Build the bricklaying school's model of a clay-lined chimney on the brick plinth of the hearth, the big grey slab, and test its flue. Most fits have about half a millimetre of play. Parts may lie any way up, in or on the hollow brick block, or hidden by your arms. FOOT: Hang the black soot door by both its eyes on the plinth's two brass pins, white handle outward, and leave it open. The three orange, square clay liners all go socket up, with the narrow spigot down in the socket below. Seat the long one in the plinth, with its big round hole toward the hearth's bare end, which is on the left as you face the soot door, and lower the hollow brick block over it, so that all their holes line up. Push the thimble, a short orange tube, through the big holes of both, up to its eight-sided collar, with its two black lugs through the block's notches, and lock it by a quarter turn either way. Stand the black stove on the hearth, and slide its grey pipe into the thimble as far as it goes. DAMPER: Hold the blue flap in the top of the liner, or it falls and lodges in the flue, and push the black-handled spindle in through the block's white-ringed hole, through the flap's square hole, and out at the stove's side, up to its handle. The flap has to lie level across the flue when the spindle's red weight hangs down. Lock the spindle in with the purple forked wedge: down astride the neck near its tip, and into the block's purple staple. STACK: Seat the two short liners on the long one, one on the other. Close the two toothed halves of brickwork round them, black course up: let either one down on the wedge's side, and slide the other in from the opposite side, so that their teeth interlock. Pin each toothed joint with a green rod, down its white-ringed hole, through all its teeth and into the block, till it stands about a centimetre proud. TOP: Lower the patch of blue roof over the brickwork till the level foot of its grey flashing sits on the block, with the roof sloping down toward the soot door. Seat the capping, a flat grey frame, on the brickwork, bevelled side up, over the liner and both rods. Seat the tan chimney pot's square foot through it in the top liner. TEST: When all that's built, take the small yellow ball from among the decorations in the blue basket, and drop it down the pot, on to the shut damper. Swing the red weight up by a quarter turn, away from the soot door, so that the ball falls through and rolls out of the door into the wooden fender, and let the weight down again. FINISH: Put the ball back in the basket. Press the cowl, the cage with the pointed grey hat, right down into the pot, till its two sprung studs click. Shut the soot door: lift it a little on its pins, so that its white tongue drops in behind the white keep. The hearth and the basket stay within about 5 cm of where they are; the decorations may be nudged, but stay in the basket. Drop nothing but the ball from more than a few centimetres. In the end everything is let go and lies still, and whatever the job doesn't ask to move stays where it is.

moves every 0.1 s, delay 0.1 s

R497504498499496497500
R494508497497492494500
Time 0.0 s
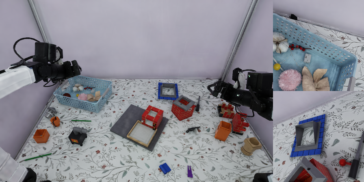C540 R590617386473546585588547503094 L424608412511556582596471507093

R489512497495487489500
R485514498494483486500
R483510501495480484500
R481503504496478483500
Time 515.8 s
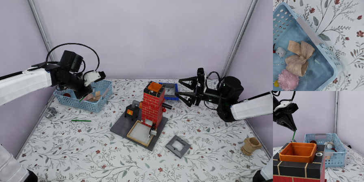C540 R544609382406492534535497594091 L448621394527575560548544424005

L555439512509506476495
L564431511509508473495
L553440508509507478495
L553439503508508477495
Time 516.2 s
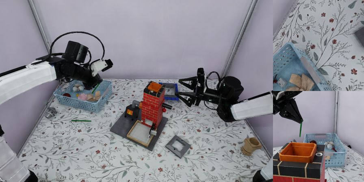C540 R544609382406492534535497594091 L462610398541567562551540424005

L555438500506509476495
L547444500505508479495
L552439497505510477495
L557437491504511476495
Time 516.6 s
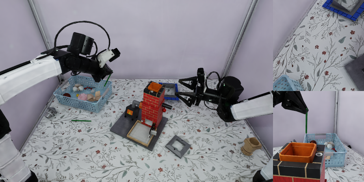C540 R544609382406492534535497594091 L474601399554559561552534422005

L547444492504509479495
L553441488503511478495
L555441484500513478495
L545446487501511480495
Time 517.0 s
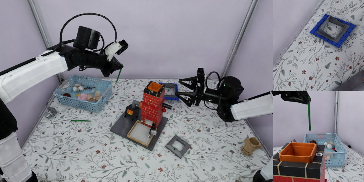C540 R544609382406492534535497594091 L487592398566550556550527418005

L549446482499513480495
L548454477497513482495
L553451477496514481495
L548458474495514484495
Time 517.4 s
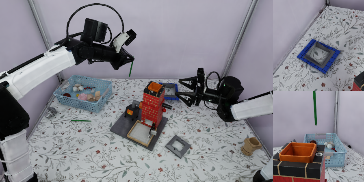C540 R544609382406492534535497594091 L500583397577542549545518413005

L547466474493514486495
L547471476492514488495
L537474479494511489495
L536481481495510491495
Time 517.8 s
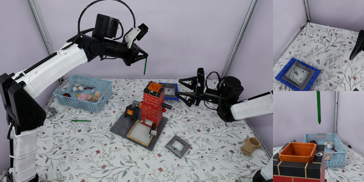C540 R544609382406492534535497594091 L513578394585536538537509408005

L531484484497509492495
L526478487500507491495
L521483489501506492495
L517485489501505492495
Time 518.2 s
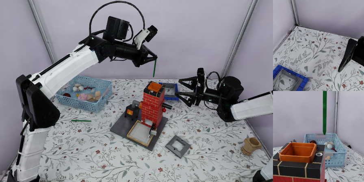C540 R544609382406492534535497594091 L521581393588536532533504406005

L514481490503505492495
L512484490502504492495
L510489489501504494495
L508491488501504495495
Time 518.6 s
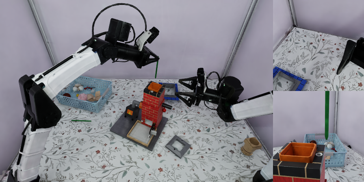C540 R544609382406492534535497594091 L523583393588536531532503405005

L507485487502504494495
L507479486503504493495
L506476485503504493495
L505473484503504493495
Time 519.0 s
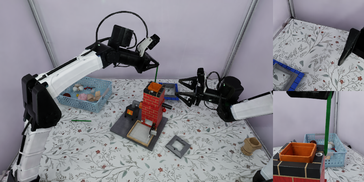C540 R544609382406492534535497594091 L524589394587539530532501405005

L504471484503504493495
L504469484503504492495
L504466484504504492495
L504465483504504492495
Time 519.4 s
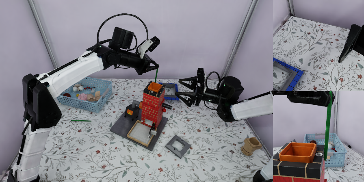C540 R544609382406492534535497594091 L524591394587540529532500405005

L504462483504504492495
L504462483504504492495
L503464484504504492495
L502466486504503493495
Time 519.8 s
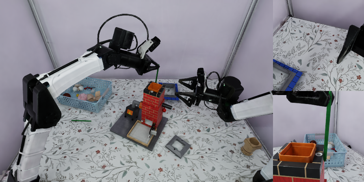C540 R544609382406492534535497594091 L525590393588539529531500405005

L501474490503502494495
L501488495501501497495
L501502503
L500512508499498502495
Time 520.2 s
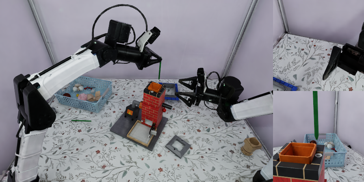C540 R544609382406492534535497594091 L525579388592530526527502404005

L500513508499498503495
L501513507499499503495
L501513507499499503495
L501513506499499503495
L500511506
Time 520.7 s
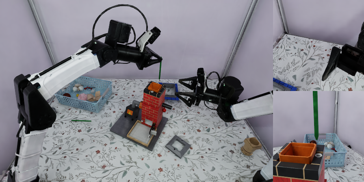C540 R544609382406492534535497594091 L526580388592531526527501404005

L499507504
L498502503
L498498502
L498497501
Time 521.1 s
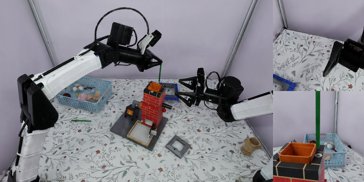C540 R544609382406492534535497594091 L526583389591533526528500404005

L498498501
L498499501
hold
hold
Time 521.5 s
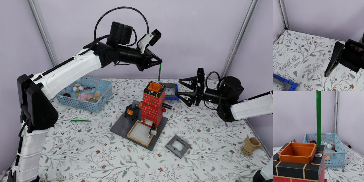C540 R544609382406492534535497594091 L526582389591533527528501404005

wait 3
L500499500501500499495
L500498500
L499501500
L498504501
L498504500
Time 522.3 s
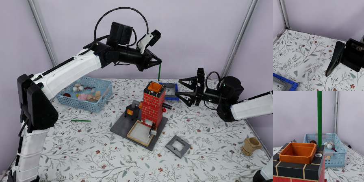C540 R544609382406492534535497594091 L525584390590534527528501404005

L496498499501500498495
L496492498502500497495
L496489498502500497495
L496486498503500497495
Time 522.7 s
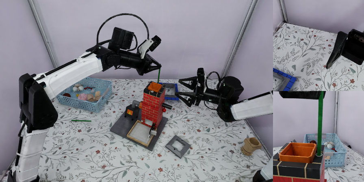C540 R544609382406492534535497594091 L525589390590536526528499404005

L496484498503500497495
L496484498503500497495
L496484498503500497495
L496484498503500497495
L496484498503500497495
L497487498502500497495
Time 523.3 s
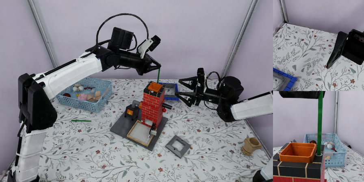C540 R544609382406492534535497594091 L525587390590535526528500404005

L499492498
L501501498
L503506499
L503508499
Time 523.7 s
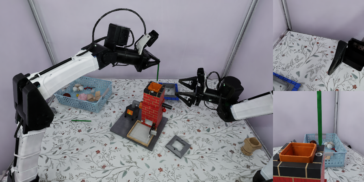C540 R544609382406492534535497594091 L524583390591531528529502404005

L503506499
L503506499
L503506499
L502506499
L502506499
L502506499
L502505499
L502505500
L502505500
L501505501
L501505501
L500503501
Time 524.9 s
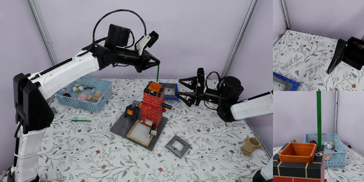C540 R544609382406492534535497594091 L524584390591532527528501404005

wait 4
L501498500
L501498501501500499495
L502499500
L502500501502500499495
L502502500
L502505501
L501508500
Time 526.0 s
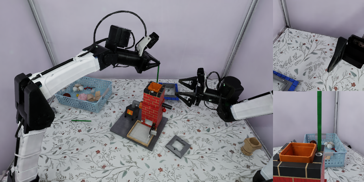C540 R544609382406492534535497594091 L524585390591533527529500404005

L501508500
L499506500
L498499500503499499495
L498495499503499499495
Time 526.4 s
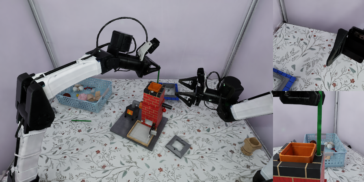C540 R544609382406492534535497594091 L525591390590535526528499404005

L498492499503499499495
L497491499503499498495
L497492500503499499495
L497492500503499498495
L497491499503499498495
L498491499503499498495
L498489499503499498495
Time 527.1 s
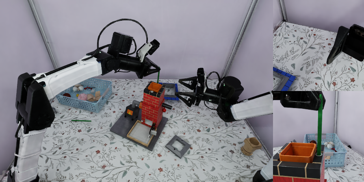C540 R544609382406492534535497594091 L525592390590535526528499404005

L497486499504499498495
L497486499503499498495
L497488499503499499495
L498493500
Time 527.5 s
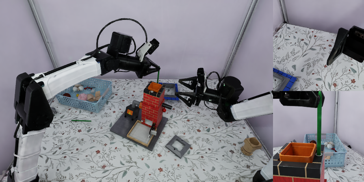C540 R544609382406492534535497594091 L524590390591533526528500404005

hold
L500502502
L501502501
L501502501
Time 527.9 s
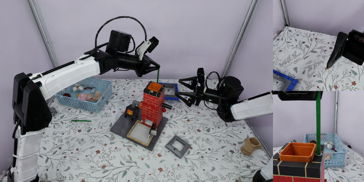C540 R544609382406492534535497594091 L524589389591532527529501404005

L501502501
L500502501
L500502501
L501502500
L501502500
L501502500
L500503501
L500504501
L501504500
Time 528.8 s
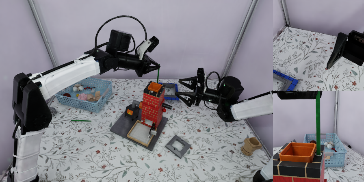C540 R544609382406492534535497594091 L524588389591532528529501404005

L501504500
L501504501500500500509
L501504501
L501507502
L502510501
L501513502
L502516502
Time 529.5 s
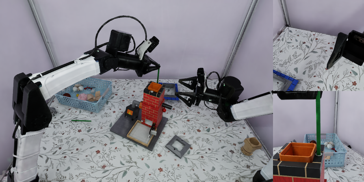C540 R544609382406492534535497594091 L524589389590532528529501404006

L501517502
L501516502
L501517502
L500515501
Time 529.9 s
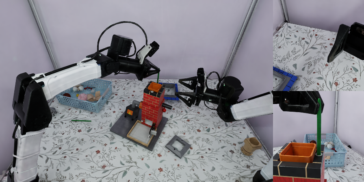C540 R544609382406492534535497594091 L525594390590534527529501404006

L500513501502500498500
L500512501502500497500
L500509500503500497500
L500507500503500496500
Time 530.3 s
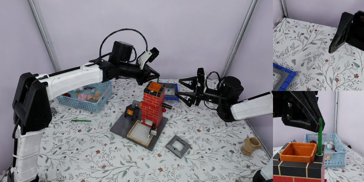C540 R544609382406492534535497594091 L525601390590535527529500404006

L500504499503500497500
L499502499503500497500
L499500498502500497500
L498500499502500497500
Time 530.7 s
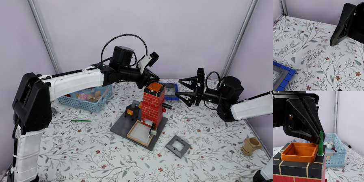C540 R544609382406492534535497594091 L525605390590534527528500404006

L498500498
L498500497501500498500
L498499497
L498498497
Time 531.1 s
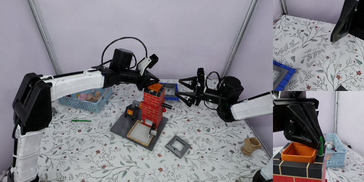C540 R544609382406492534535497594091 L525607390590534527528501404006

L498497497
L498498497
L498497498
L498498498
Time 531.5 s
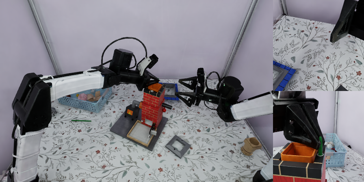C540 R544609382406492534535497594091 L525607390590533527528501404006

L499498498
L499498499
L499498499
L499498499
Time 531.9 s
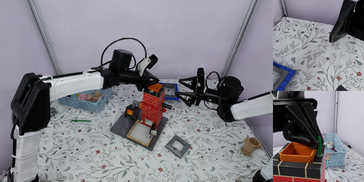C540 R544609382406492534535497594091 L525606390591532527528502404006

L499498499
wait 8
R498503497504500498500 L500500500500500500514
R497505495508500496500 L500500500500500500514
R495509490512500492500 L500500500500500500510
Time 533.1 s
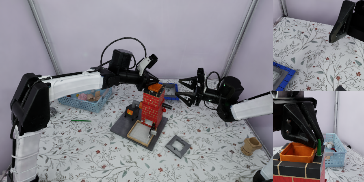C540 R544609382406492534535496594091 L525606389591532527529501404014

R494513486515501490500
R492515478517500487500 L498502500
R491514474519500487500 L495502499499501501500
R491512473520499486500 L488498497498500502500
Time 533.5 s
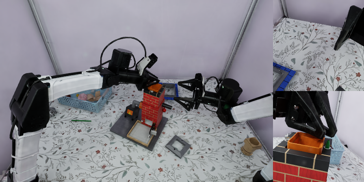C540 R543612378406496533533481592091 L524605389591532527529501404019

R492514473520500486500 L481493497497499501500
R491516473519500486500 L474487499496495501500
R492516473518500486500 L471483501494492500500
R492514475516499488500 L471484502492488500500
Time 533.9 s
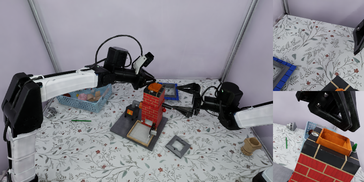C540 R540615370405501531528460587091 L519602388590534529531499405019

R493511477513499490500 L472488504489484500500
R495510481509499493500 L473493507487481501500
R497509484505499495500 L473497509486479501500
R499507490502499497500 L471500510484477501506
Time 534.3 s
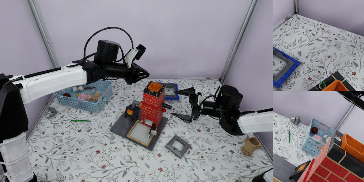C540 R537616364405505530523446581091 L512594387587534536542491409019

R500506494 L468501510484476501506
R500505495 L466502509483475501506
R500505495 L464502509483474501500
R500505495 L463505508483473501500
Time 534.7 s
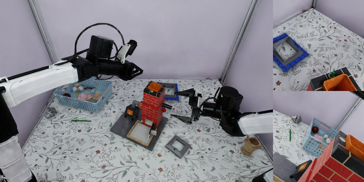C540 R537617363405505530522444580091 L504591387579539548558479421026

R500505495 L462508508483473501500
R500504495 L462511508483473501500
R500502497 L462513508482473501500
L461516508482473501506
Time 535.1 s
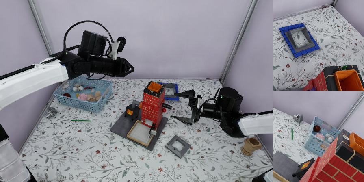C540 R537618362405506529521445581091 L495589387568545558573468440027

L461517508483473501506
L461516507484473500506
L461515506485473500500
L461516506485473500500
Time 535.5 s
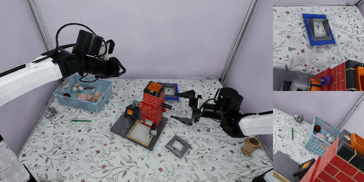C540 R537618362405506529521445581091 L485591387555555563584459464034

L460519506484473500500
L460522506484473500500
L460523505484473500500
L461522504485473500506
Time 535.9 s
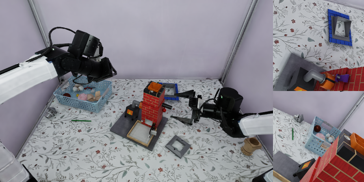C540 R537618362405506529521445581091 L475595388541564565588454490035

L461523503485474500506
L461525503485474501505
L461527503485474501500
L461529503485474501500
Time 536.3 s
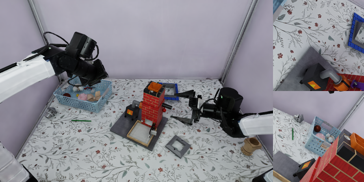C540 R537618362405506529521445581091 L465600388528573563586452517041

L462532503484474501500
L462535503484474502500
L462540502483475503500
L463545502482475503500
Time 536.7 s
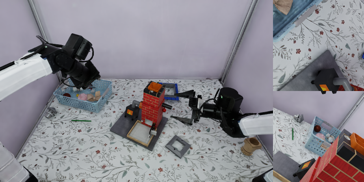C540 R537618362405506529521445581091 L456604388517579559577452542041

L463549502480475504500
L463552502479475504500
L463551501480476504500
L463550500480476503500
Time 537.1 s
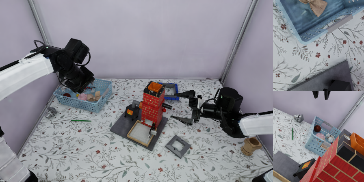C540 R537618362405506529521445581091 L446613389507587549564459565041

L464549498480476503500
L465550498479476502500
L466551496478477502500
L467551494478477502500
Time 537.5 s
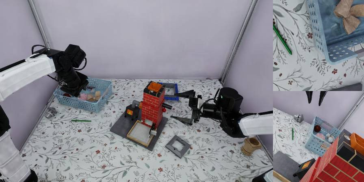C540 R537618362405506529521445581091 L436623390498593536547469583041

L467550493478477501500
L469549493479478501500
L469548493479478501500
L478537493483484501500
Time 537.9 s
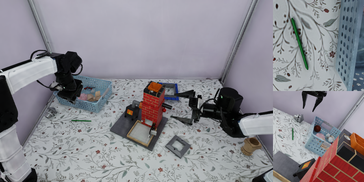C540 R537618362405506529521445581091 L426634390493598521526482595041

L481534495485487501500
L484529497488490501500
L484529500489491501500
L487525499491493502500
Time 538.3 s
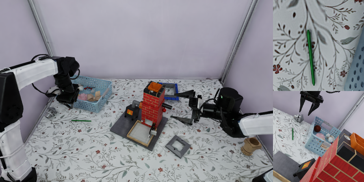C540 R537618362405506529521445581091 L421641390492599510513491599041

L490524499492495502500
L492522499493497502500
L492523499493497502500
L491526498492497502500
